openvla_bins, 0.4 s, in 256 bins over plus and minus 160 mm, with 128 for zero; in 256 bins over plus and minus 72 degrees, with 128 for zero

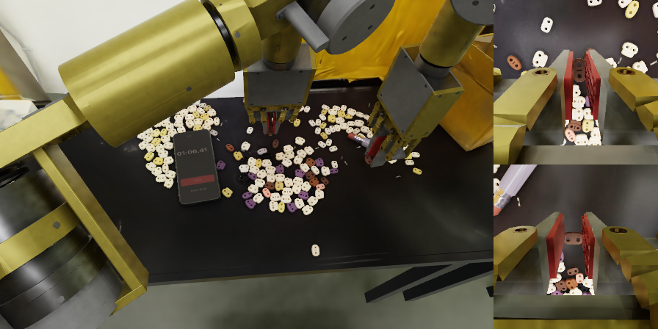R 230 -17 585, -1 53 85, 22 83 -52, 14. L 43 -72 604, 2 31 95, 100 -4 0, 9. Camera 559, 2 -51 -86

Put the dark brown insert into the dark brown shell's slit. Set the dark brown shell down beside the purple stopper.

127 129 128 128 128 129 39 128 129 129 128 128 128 22
